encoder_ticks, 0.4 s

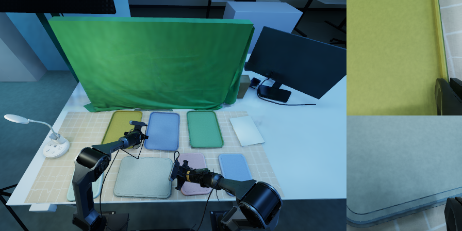R joints 38 87 -26 -72 -17 39, 213 -55 53, 31 57 -76, 94 -32 13, 0. L joints -27 118 -71 62 27 -67, 472 183 32, 61 15 -78, -6 -97 -23, 8. Camera -43 -36 870, 63 -2 -78, 0 -100 2
2480,3042,1755,1234,1852,2493,0,1744,3386,1245,2759,2356,1285,8

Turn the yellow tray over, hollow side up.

2479,3040,1765,1223,1843,2504,0,1751,3396,1243,2759,2353,1270,0
